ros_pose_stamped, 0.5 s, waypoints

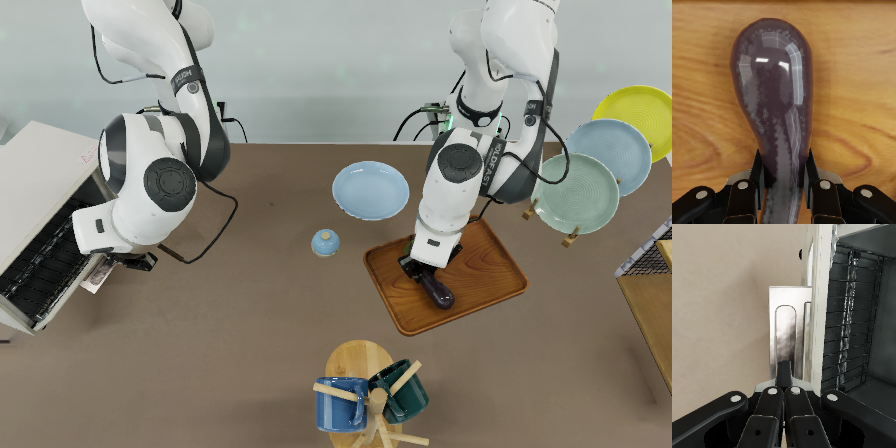R 576 -414 146, -17 -55 -82, -29 -77 57, 0. L 545 183 21, 0 0 -100, 36 -93 0, 29. Camera 1052 -30 901, -59 3 -81, 2 100 2
right_pose: {position: {x: 0.5759, y: -0.4144, z: 0.1463}, orientation: {x: 0.939, y: -0.166, z: -0.037, w: 0.298}}
right_gripper: {position: 0.0000}
left_pose: {position: {x: 0.5448, y: 0.1834, z: 0.0210}, orientation: {x: 0.983, y: 0.184, z: -0.001, w: 0.000}}
left_gripper: {position: 0.0291}

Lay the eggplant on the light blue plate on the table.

right_pose: {position: {x: 0.5825, y: -0.3919, z: 0.0654}, orientation: {x: 0.894, y: -0.166, z: -0.077, w: 0.409}}
left_pose: {position: {x: 0.5037, y: 0.1667, z: 0.1131}, orientation: {x: 0.983, y: 0.184, z: -0.002, w: 0.000}}
left_gripper: {position: 0.0004}
